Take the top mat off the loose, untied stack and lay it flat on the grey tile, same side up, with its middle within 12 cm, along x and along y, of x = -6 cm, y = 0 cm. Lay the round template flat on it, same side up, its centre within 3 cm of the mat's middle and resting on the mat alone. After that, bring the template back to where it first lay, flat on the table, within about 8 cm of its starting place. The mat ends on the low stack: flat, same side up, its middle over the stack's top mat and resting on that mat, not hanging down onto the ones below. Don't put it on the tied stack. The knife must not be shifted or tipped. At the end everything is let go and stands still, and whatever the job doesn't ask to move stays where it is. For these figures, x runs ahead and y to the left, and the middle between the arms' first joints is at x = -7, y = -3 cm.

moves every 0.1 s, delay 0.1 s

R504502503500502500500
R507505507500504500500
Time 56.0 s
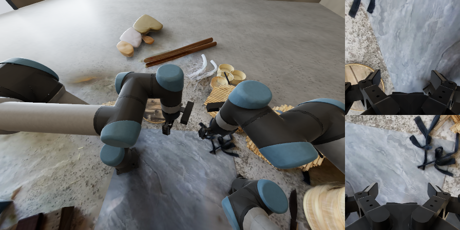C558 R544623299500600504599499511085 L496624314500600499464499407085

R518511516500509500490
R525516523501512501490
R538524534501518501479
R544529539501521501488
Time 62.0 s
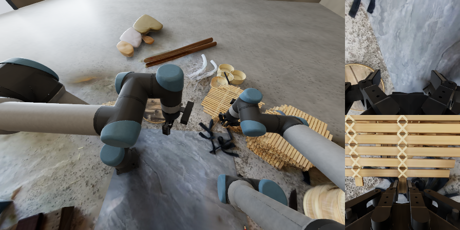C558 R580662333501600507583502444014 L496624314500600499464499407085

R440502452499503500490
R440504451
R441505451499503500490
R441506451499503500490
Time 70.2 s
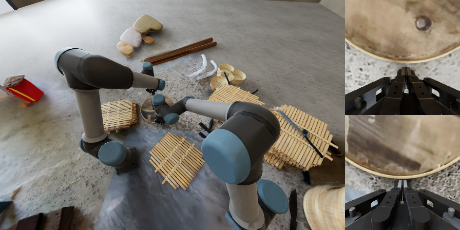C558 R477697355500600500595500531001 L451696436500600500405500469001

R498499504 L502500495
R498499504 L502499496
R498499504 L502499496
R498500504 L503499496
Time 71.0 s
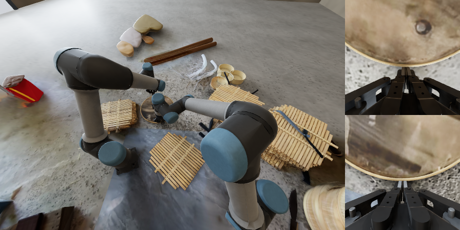C558 R477697356501600499595500531001 L451696435500600501405500468001

R499499504 L503501494
R499499504 L503501494
R499499504 L503501494
R499499504 L503501494
R499499504 L503501494
R499499503 L503501494
R499499503 L503501495
R499496503 L503499494
R499494502 L503496494
R500487500 L504490492
R500480499 L505484491
R505475486 L510481478
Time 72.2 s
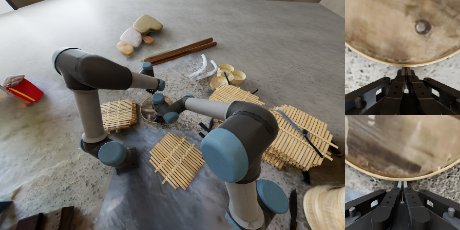C558 R477696356501600499595499531001 L451694434500600501405500468001

R509474474 L514481466
R514479459 L520486451
R515483454 L522490447
R517488450 L523495442
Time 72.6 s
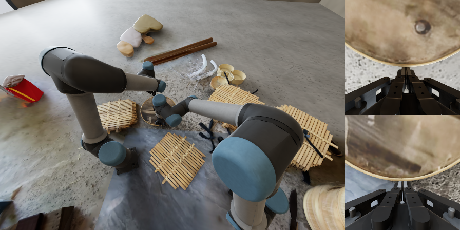C558 R482690345501600498595499531001 L455688423500600501405500468001

R517487450 L523495443
R517488450 L522496442
R516488450 L522495443
R516489451 L522496443
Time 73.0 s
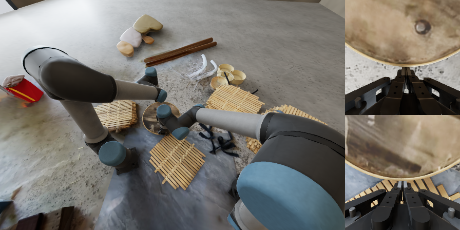C558 R489688325502600498595499531001 L463686404500600501405500468001

R516490451 L522496443
R516491450 L522498443
R516491450 L521499442
R516492450 L521499443
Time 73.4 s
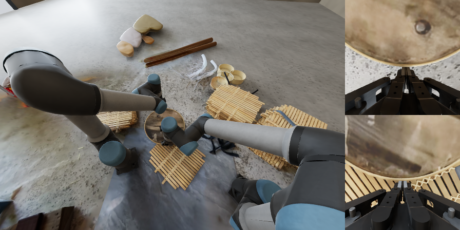C558 R496687306502600498595499531001 L470685385500600501405500468001

R517493450 L521499443
R516494450 L522500443
R516495450 L521501442
R516496450 L520502442
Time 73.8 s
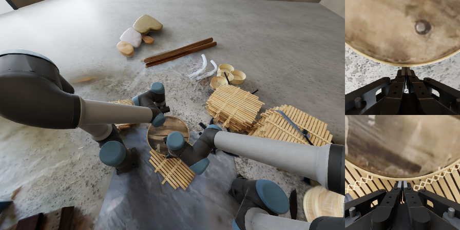C558 R503687287502600498595499531001 L477685366500600501405500468001

R516496451 L520502442
R516496450 L520502443
R516496450 L520502443
R514500454502500502499 L519506446
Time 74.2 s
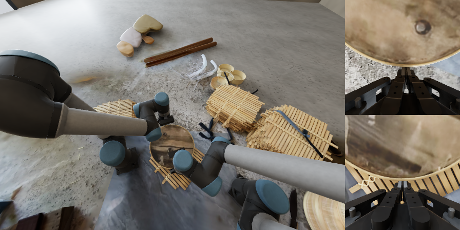C558 R510687268502600498595499531001 L484685346500600501405500468001

R513505458 L517510450
R508509472 L512514464
R504510483 L508515475
R499508494 L504513487
